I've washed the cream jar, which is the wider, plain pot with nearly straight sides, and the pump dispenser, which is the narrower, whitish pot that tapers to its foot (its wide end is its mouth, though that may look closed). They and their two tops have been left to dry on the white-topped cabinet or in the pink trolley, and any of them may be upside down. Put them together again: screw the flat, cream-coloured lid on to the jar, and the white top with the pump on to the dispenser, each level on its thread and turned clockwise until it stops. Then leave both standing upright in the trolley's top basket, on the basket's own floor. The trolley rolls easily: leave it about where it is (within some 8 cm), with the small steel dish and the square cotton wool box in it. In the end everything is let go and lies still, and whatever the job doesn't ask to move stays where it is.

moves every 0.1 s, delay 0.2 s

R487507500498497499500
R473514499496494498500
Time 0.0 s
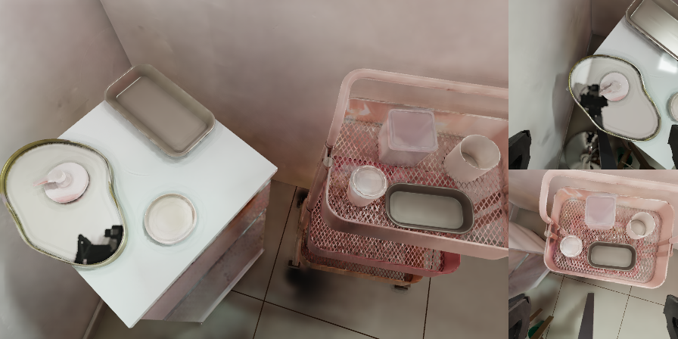C567 R577577302498588547600502502090 L395579302500589545600500500090

R463520499494492497500
R463520498494493496500
R465518498495494496500
R467519499496495496500
R467520500495495496500
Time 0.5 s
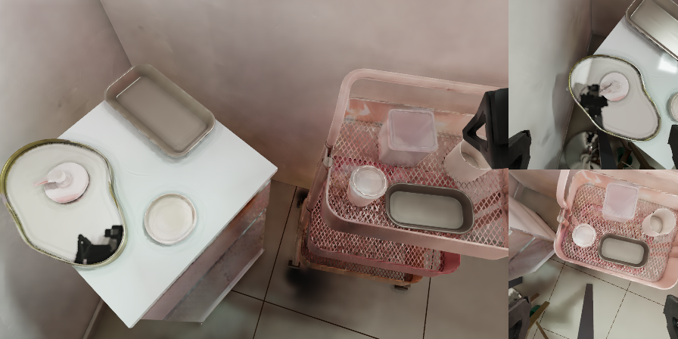C567 R563583301494592539599499517090 L395579302500589545600500500090

R466522501494495497500
R466522502494495497500
R465523501494495497500
R465523501494495497500
R465523501494495497500
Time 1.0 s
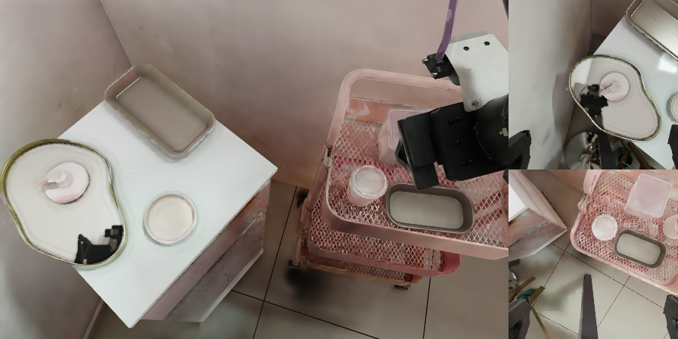C567 R547591300494595531595496530090 L395579302500589545600500500090

R465523501494495497500
R464524500494494497500
R464523500494494498500
R463522500494493498500
R463521500495493499500
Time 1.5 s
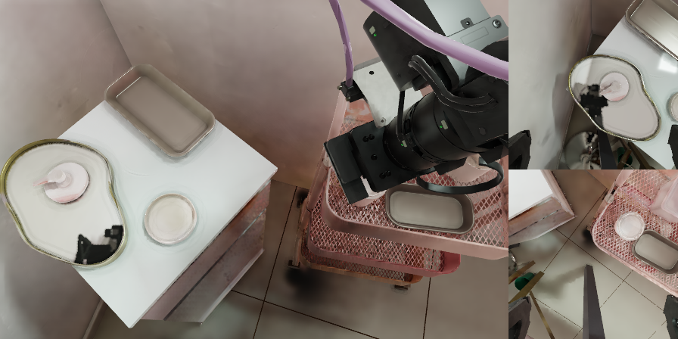C567 R530602300495598521590496543090 L395579302500589545600500500090

R461518501495492499500
R459516502496492501500
R457516502495492501500
R458517501495492501500
R457517499494491502500
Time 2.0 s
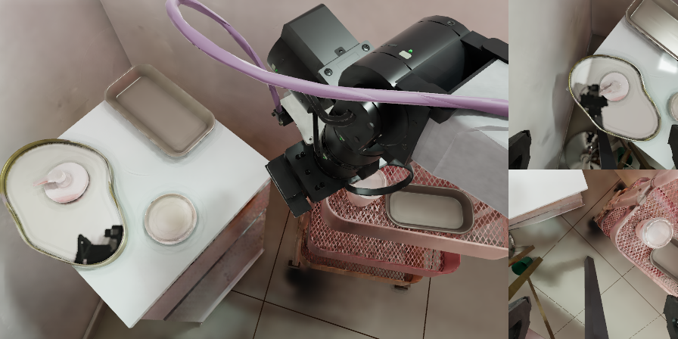C567 R516610300496599514584496554090 L395579302500589545600500500090

R457518499493491502500
R457518498493491502500
R457519497493490502500
R457519496492489502500
R458519495492489502500
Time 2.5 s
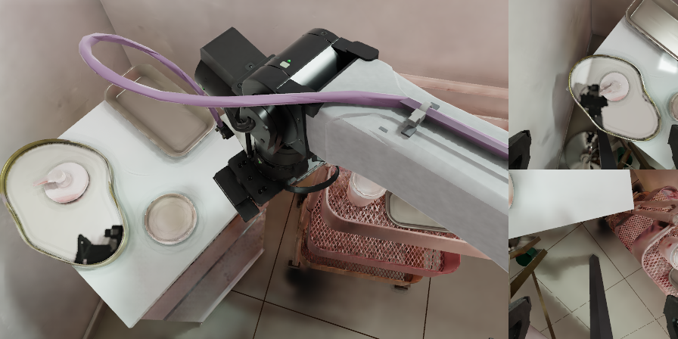C567 R500619300495600506577500563090 L395579302500589545600500500090

R458519495492488502500
R459520493491488502500
R459520493491488502500
R460521492491488501500
R462521490490487500500
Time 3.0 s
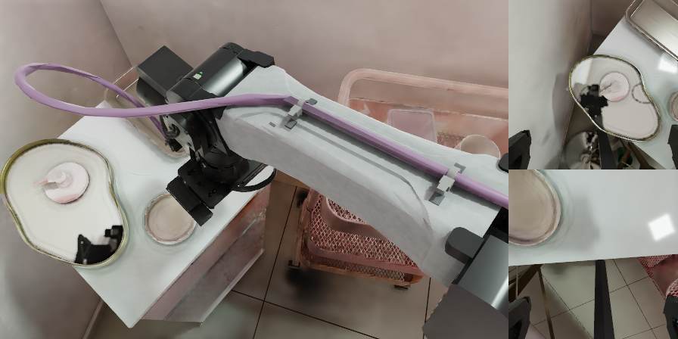C567 R480628302492600499567507574090 L395579302500589545600500500090

R466520488490488500500
R478515487491491499500
R484513487491492499500
R486511488491493499500
R485511490492493499500
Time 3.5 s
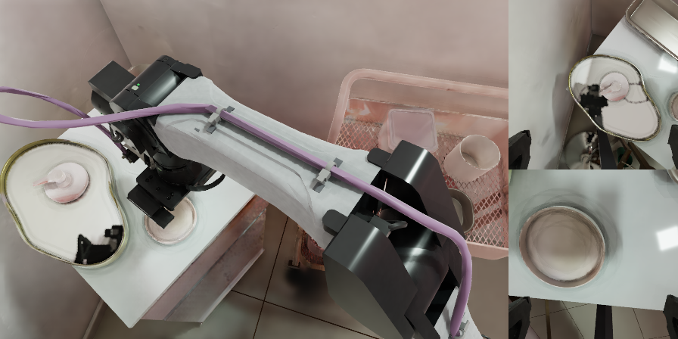C567 R468634301491599493558511581090 L395579302500589545600500500090

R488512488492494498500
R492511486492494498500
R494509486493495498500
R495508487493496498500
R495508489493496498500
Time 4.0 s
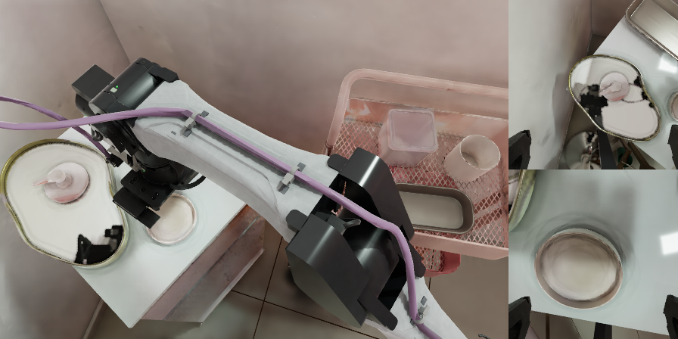C567 R462637301490599489553515583090 L395579302500589545600500500090

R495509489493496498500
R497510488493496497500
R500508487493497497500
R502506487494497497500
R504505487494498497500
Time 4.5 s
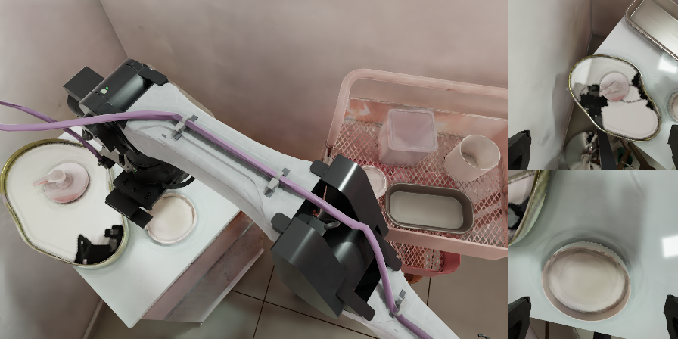C567 R458639302490599487551516585090 L395579302500589545600500500090

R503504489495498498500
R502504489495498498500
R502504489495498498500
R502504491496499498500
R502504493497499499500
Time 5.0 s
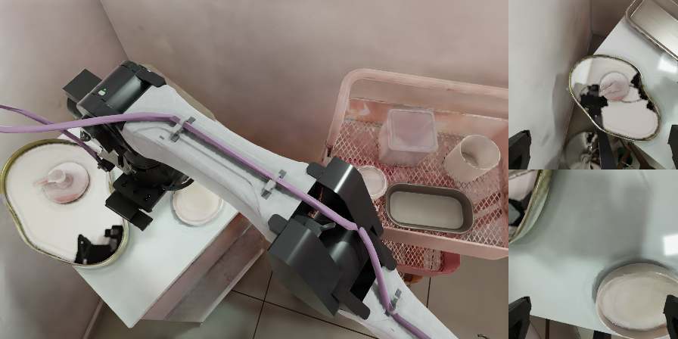C567 R459639300491598485550518585090 L395579302500589545600500500090

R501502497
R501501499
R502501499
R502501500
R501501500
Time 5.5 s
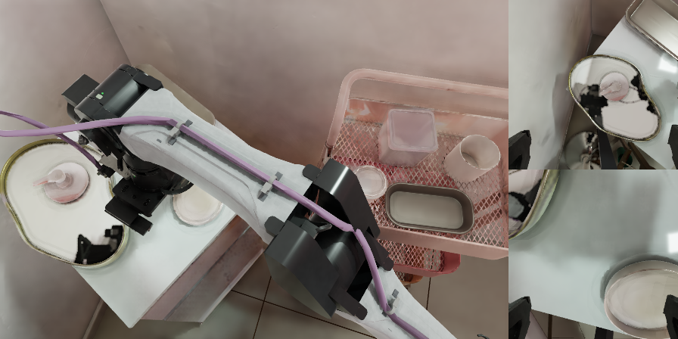C567 R459640298492598482549519585090 L395579302500589545600500500090

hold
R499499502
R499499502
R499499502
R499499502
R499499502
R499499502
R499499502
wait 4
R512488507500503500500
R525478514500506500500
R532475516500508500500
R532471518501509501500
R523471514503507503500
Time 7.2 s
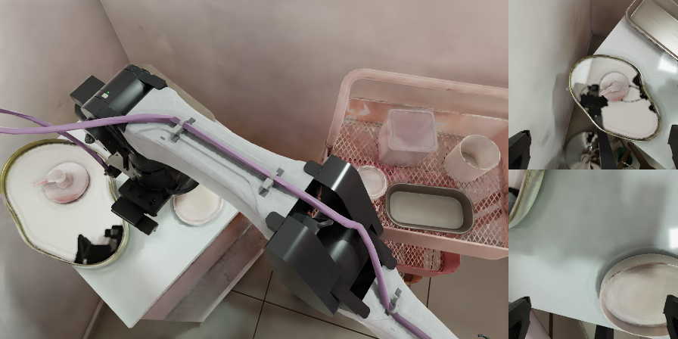C567 R464640300494598480553520583090 L395579302500589545600500500090

R512485507503504503500
R506497502502502502500
R502503500
R501503501
R501500502
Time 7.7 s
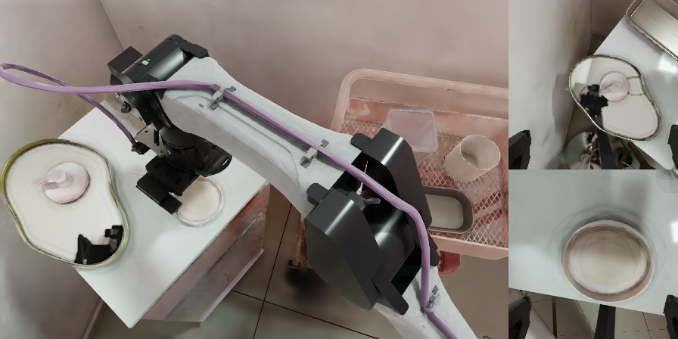C567 R471638304492598481558520579090 L395579302500589545600500500090

R501498502
R501497502
R501497501
R501493501
R501490501
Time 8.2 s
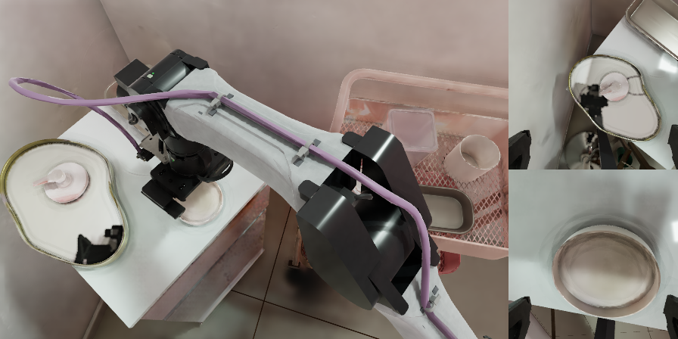C567 R471642304492598481558520579090 L395579302500589545600500500090

R501488501
R501487501
R502487500
R501488501
R502492501
